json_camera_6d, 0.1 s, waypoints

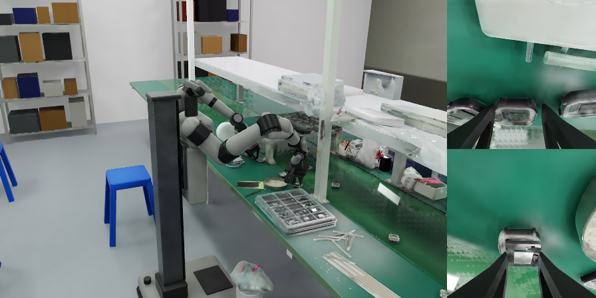R 362 160 1914, 16 80 58, -85 -18 49, 28. L 175 44 2258, 35 79 51, -51 -30 81, 44. Base. Camera 830, 0 -94 -34
{"right": {"position": [0.362, 0.160, 1.914], "rotation": [-0.498, 0.573, -0.651, -0.852, -0.182, 0.491], "gripper": 0.028}, "left": {"position": [0.175, 0.044, 2.258], "rotation": [-0.787, 0.538, -0.301, -0.511, -0.297, 0.807], "gripper": 0.044}, "base": [0.000, 0.000, 0.000]}

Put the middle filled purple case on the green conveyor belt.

{"right": {"position": [0.363, 0.161, 1.915], "rotation": [-0.497, 0.572, -0.652, -0.852, -0.179, 0.492], "gripper": 0.018}, "left": {"position": [0.175, 0.044, 2.258], "rotation": [-0.791, 0.533, -0.301, -0.510, -0.304, 0.805], "gripper": 0.029}, "base": [0.000, 0.000, 0.000]}
